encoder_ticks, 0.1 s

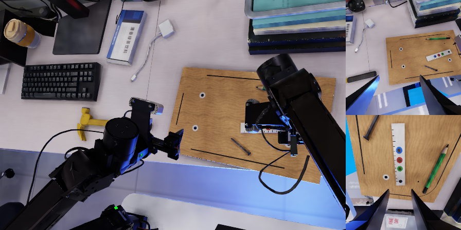R joints 30 109 85 -62 -4 -64, 311 -105 74, 1 8 -100, 100 8 1, 47. L joints -35 63 54 -44 -15 -17, 262 173 173, 57 -13 -81, -22 -97 0, 88. Camera 156 -177 830, 18 44 -88, 14 -90 -42
2387,3284,3010,1347,1999,1321,47,1655,2761,2657,1543,1883,1854,88

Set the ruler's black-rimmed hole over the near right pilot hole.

2387,3287,2995,1364,1999,1320,46,1655,2761,2657,1543,1883,1854,88
